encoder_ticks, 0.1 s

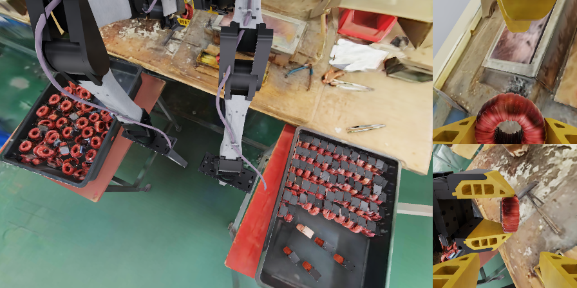R joints 19 126 128 -65 -49 -13, 431 115 228, 2 81 -58, 71 -43 -56, 46. L joints 20 95 64 -11 54 76, 434 186 186, 69 -61 -40, -70 -40 -59, 47. Camera -77 -168 654, 23 12 -96, 41 -91 -1
2268,3486,3505,1305,1494,1900,46,2273,3133,2779,1919,2660,2915,47

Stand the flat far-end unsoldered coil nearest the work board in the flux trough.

2268,3486,3505,1305,1494,1900,46,2270,3129,2785,1912,2662,2917,2
